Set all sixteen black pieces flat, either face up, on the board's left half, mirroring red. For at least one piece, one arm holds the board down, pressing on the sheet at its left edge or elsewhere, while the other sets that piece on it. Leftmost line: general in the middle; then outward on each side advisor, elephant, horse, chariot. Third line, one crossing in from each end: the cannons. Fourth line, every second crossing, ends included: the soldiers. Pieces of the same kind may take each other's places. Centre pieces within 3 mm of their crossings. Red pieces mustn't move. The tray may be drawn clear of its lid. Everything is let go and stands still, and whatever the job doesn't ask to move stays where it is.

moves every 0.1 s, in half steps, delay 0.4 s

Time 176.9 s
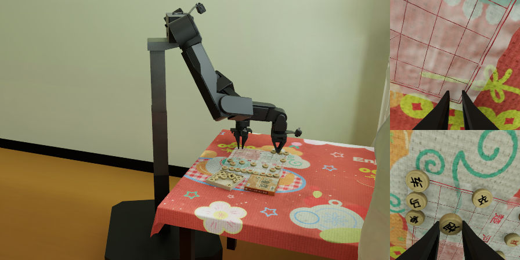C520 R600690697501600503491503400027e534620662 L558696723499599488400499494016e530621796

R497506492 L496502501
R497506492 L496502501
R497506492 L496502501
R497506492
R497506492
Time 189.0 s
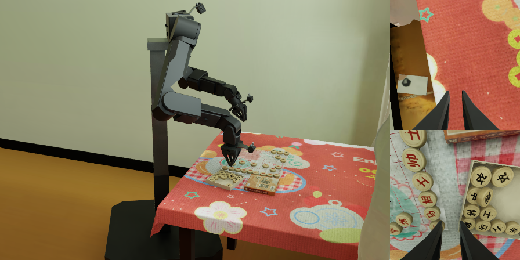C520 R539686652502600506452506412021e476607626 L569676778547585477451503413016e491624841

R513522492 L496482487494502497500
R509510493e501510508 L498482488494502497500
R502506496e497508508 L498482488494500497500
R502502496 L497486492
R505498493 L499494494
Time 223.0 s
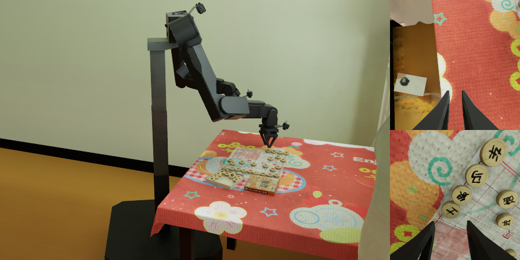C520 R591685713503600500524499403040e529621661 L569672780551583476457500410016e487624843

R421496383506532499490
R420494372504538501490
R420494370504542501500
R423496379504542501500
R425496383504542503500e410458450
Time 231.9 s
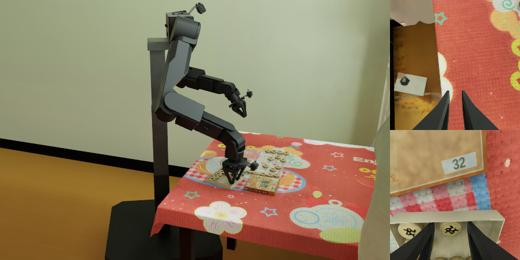C520 R542696631500600501443500418041e479607625 L569672781551583476457500410016e486624843

R501486496
R501478496
R496468497498500498506
R498456498
R500440514
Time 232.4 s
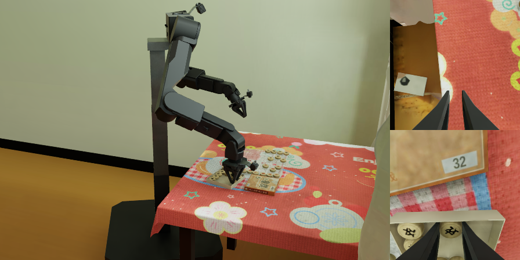C520 R542696631499600500443500418027e479607625 L569672781551583476457500410016e486624843

R512428534498496500500
R548446581501488496500
R572474612501484496500
R589492637503482494500
R585498642505482495500
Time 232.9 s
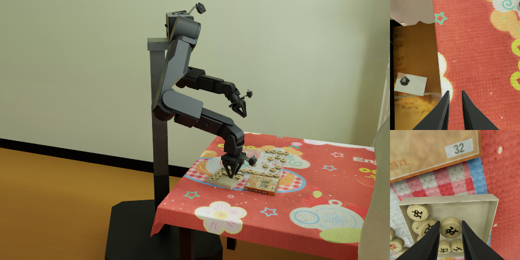C520 R542687635498600501441499419027e480606625 L569672781551583476457500410016e486624843

R570502634504482499500
R573502628502480498500
R570502618502480498500
R563504607502482500500
R553506591500484502500
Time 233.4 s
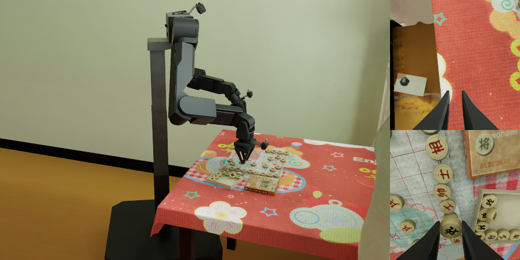C520 R557684660499600499451499413027e494613631 L569672780550583475457500410016e487624843

R550506585498486502500
R536524563498488502500
R524542547500490502500e541506539
R504554517498494504500e519506523
R500550498496496501500
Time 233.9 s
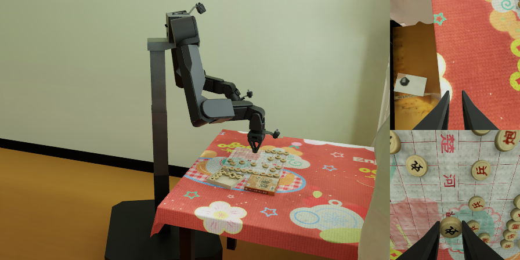C520 R574684689501600500467501405027e515620646 L569672780550583475457500410016e487624843

R499536494
R494526497
R494516497
R495508495
R494504497
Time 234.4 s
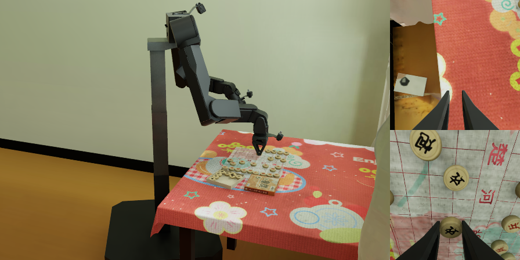C520 R578693696501600500473500404027e522622653 L569672780550583476457500410016e487624843

R494502497
R496502498
R496502498
hold
R496502498
R496502499
R496502499
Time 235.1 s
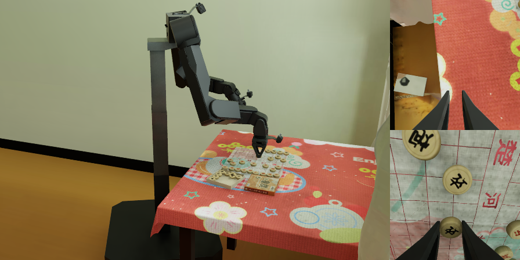C520 R578695696500600499473499404027e522623655 L569672780550583476457500410016e487624843

R496502499
hold
hold
hold
hold
R500500500500500500515
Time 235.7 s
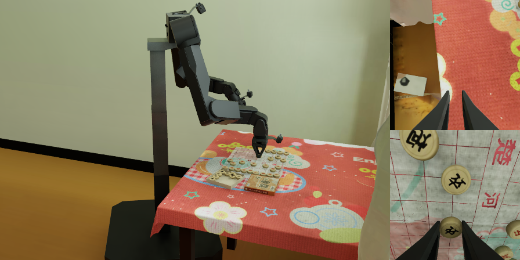C520 R578695696500600500473500404027e522623655 L569672780550583476457500410016e487624843

R500500498500500502515
R500500498500500500510
hold
hold
hold
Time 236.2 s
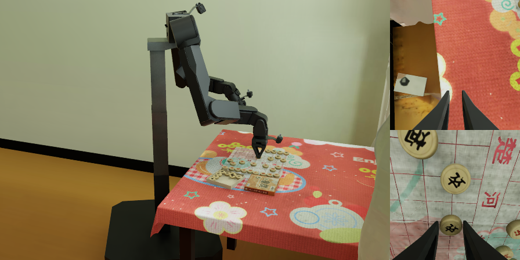C520 R578695696500600500473500404039e522623655 L569672780550583476457500410016e487624843

R500490498
R502480496
R501454494
R500432486
R475444442499496496500
R443468410499496496500
R407492377498502500500
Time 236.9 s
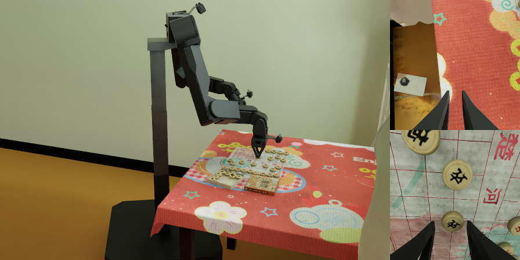C520 R577693697498600501472500404040e521622653 L569672780550583476457500410016e487624843

R404498371498504500500
R419490378500506498500e405444413
R427488383498506498500
R434488390496506497500
R436492403498506500500
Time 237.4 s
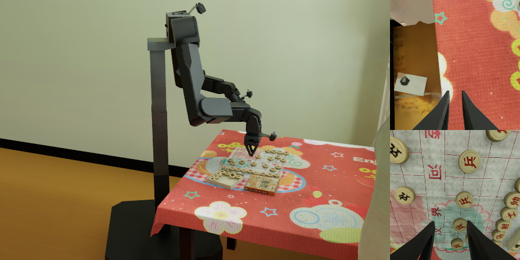C520 R564686678498600500471500404040e510615637 L569672781551583476457500410016e486624843

R446496418498506500500
R456496424498506500500
R471506444
R482518455
R497522475
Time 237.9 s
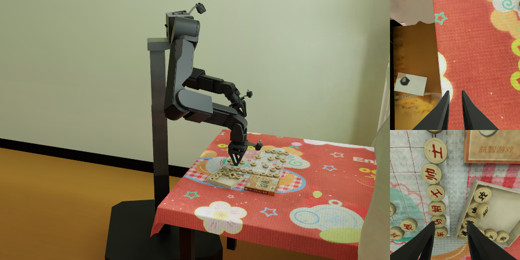C520 R545685650498600500465500407040e489602621 L569672781551583476457500410016e486624843

R504522486
R507514495
R508506501
R507502507e497512508
R507502507
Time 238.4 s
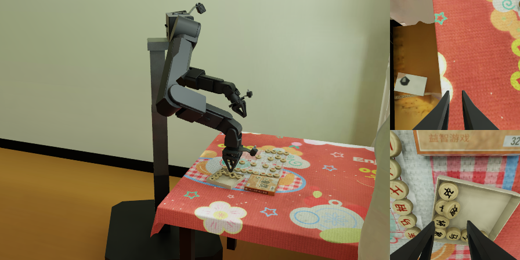C520 R541687643499600500464500407040e483598618 L569672781551583476457500410016e486624843

R505504509
R506502503
R506500501
R506500501
R504500503
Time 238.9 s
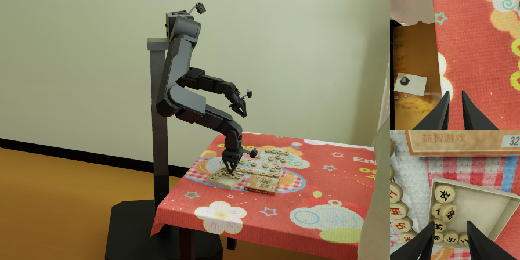C520 R541689642499600500464499407040e483599619 L569672781551583476457500410016e486624843

hold
hold
hold
hold
R504510499500502498500
R504518497
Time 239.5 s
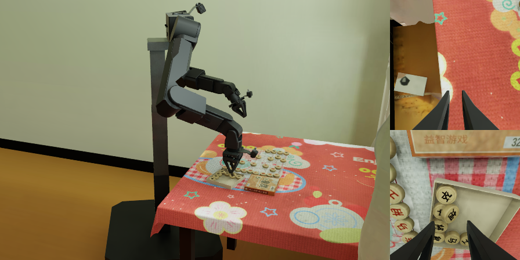C520 R541689642499600500464500407040e483599619 L569672781551583476457500410016e486624843

R503522496500504500500
R499522496
R496514487
R489506478
R484502470
R482500467
R475502462
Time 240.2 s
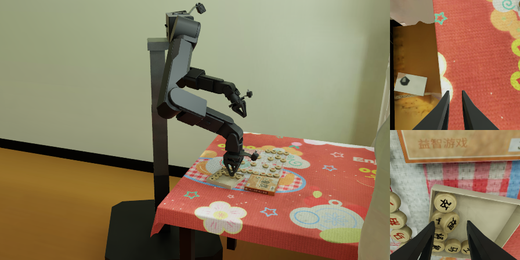C520 R542692642500600501462500407040e483601620 L569672781551583476457500410016e486624843

R477500461
R477500463
R477500463
R482500471
R484500480
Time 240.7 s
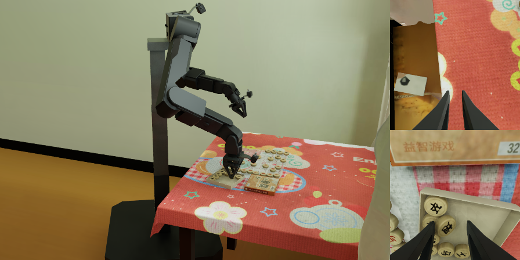C520 R542693639501600502462502407040e482600620 L569672781551583476457500410016e486624843

R489496489
R489494491
R489490494498494502500
R488488496498486502500
R492484499498466502500
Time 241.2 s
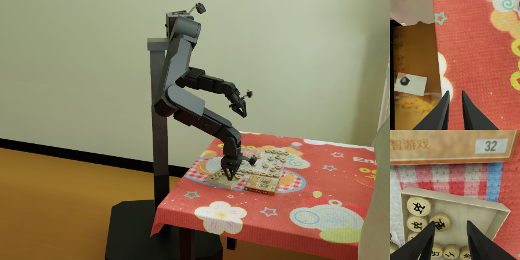C520 R540693635500600501462501408040e481598618 L569672781551583476457500410016e486624843

R498484502498448502500
R492490503497436504500
R492494503497430504500
R496496501498432502500
R504496501498438500500e530474488
R499500494496456501500e521484493
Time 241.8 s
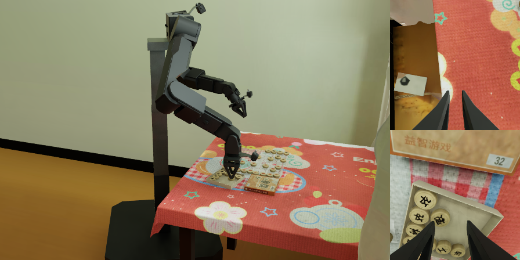C520 R540690635500600501487501401040e484593615 L569672781551583476457500410016e486624843

R495502495498472502500
R495500493498484502500
R498498488496494501500
R497498490
R495498491
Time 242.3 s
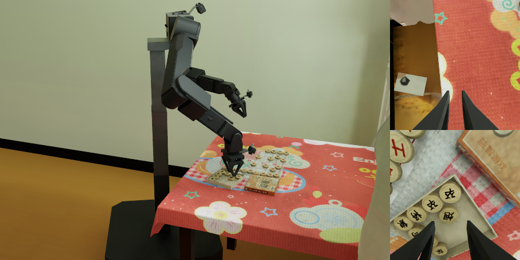C520 R541690638500600501537501407040e490587612 L569672781551583476457500410016e486624843

R497498494
R497498492
R499498496
hold
hold
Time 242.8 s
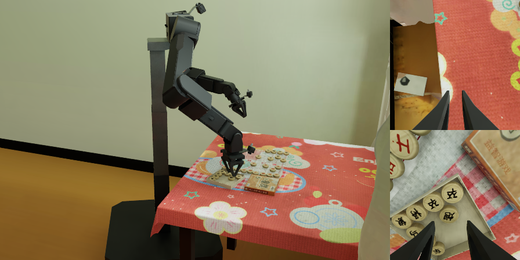C520 R540690638500600501541501409040e491587612 L569672781551583476457500410016e486624843

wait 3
R498506502500476500500
R495512505500452500500
R494518501500470502500
R494520497
R494516499
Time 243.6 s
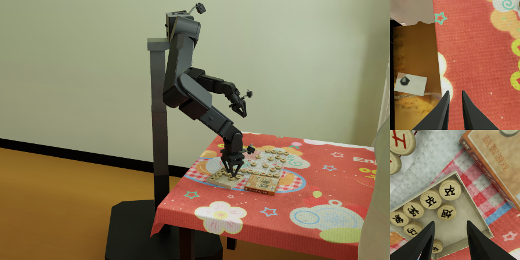C520 R540690638500600500549500413040e492586611 L569672781551583476457500410016e486624843

R496510503
R497508508
R497508510
R497508510
R497508508
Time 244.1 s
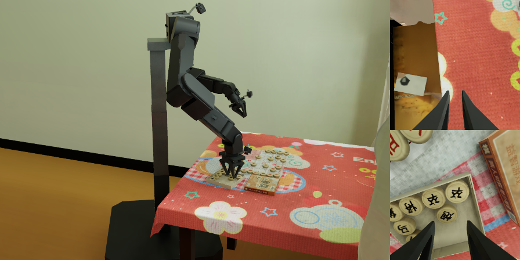C520 R540692637500600499560499420040e495586611 L569672781551583476457500410016e486624843

R497506506
R500504502
hold
hold
hold
hold
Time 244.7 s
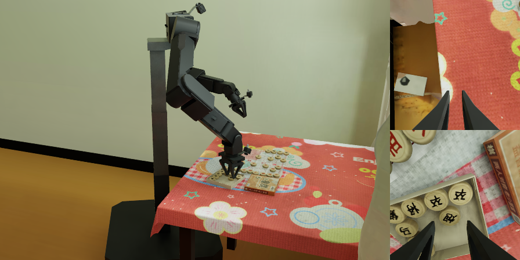C520 R539693638499600499560500420040e495587612 L569672781551583476457500410016e486624843

hold
R498504502
R497510504
R498514502
R500514500
R504510499
R506508501
R504504501
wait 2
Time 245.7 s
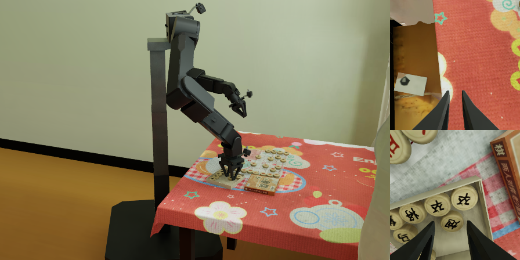C520 R539695638499600500560500420040e495588613 L569672781551583476457500410016e486624843

hold
hold
R498500498500500500482
R498498498500500500482
R498496498500502500490
R499494496
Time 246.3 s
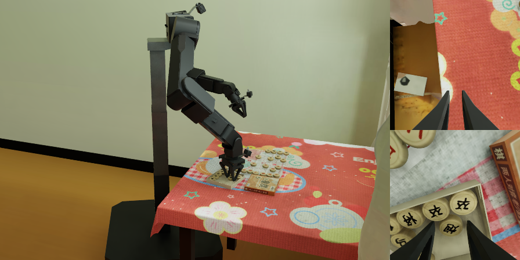C520 R540696638500600500560500420040e495589613 L569672781551583476457500410016e486624843

R501486496
R505480495
R502468488498498500506
R502460486
R510450515
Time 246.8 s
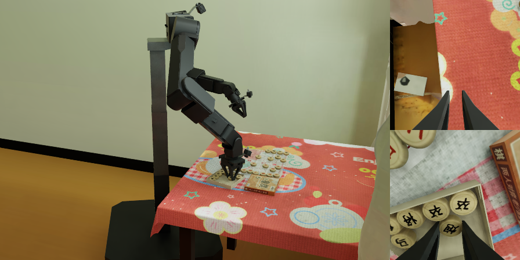C520 R540696639500600500560500420027e495588613 L569672781551583476457500410016e486624843

R522444545500502498500
R530464607504504497500
R534484642504506497500
R542498673511508493500
R539498677513508496500
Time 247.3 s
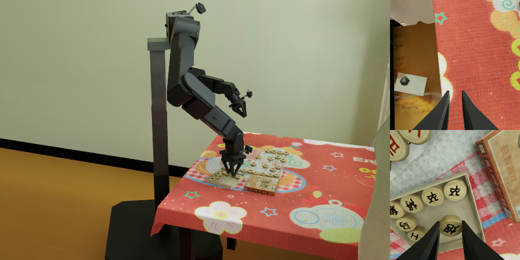C520 R541688639498600497559499419027e495588613 L569672781551583476457500410016e486624843

R538494658508510497500
R542494655507512495500
R537494650506512497500
R530498641506512499500
R529498619506512497500
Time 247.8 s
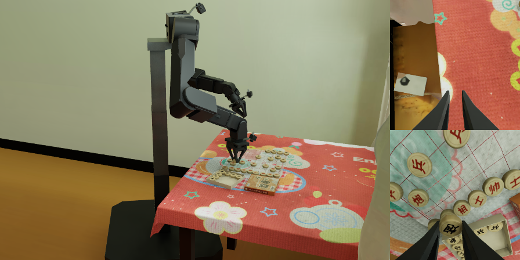C520 R549687670498600497550498414027e498604624 L569672781551583476457500410016e486624843

R526498606504512499500
R520514579502510500500
R519526569502510500500e539524556
R509538536500508502500e530512534
R506542517
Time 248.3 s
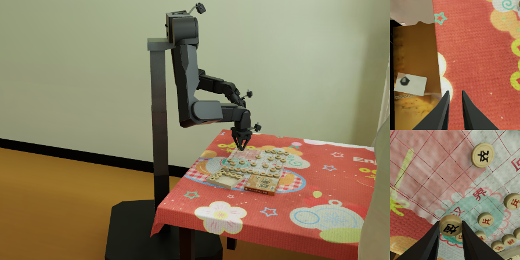C520 R556686699500600500541500409027e504621642 L569672781551583476457500410016e486624843

R499536504
R495526505
R499512506
R499504506
R499500506
